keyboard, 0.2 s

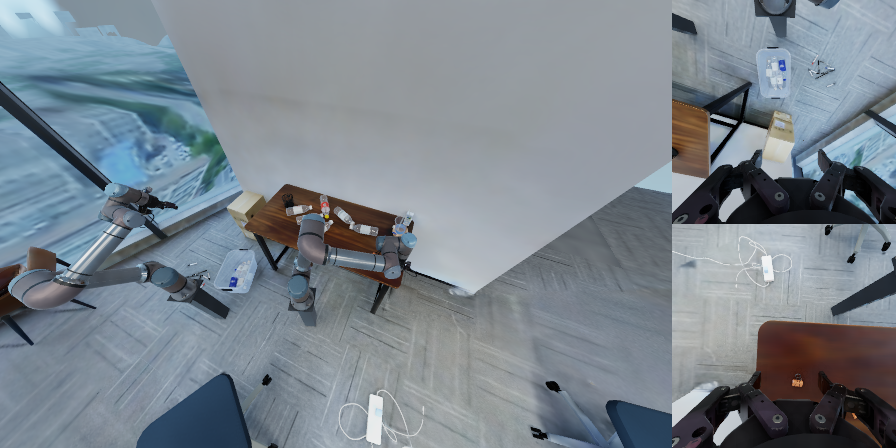R 361 1076 555, -1 100 0, -93 -1 36, 88. L -1076 863 875, 4 88 48, -100 1 6, 87. Camera 1125, 0 76 65, 100 0 0

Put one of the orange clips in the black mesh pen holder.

-
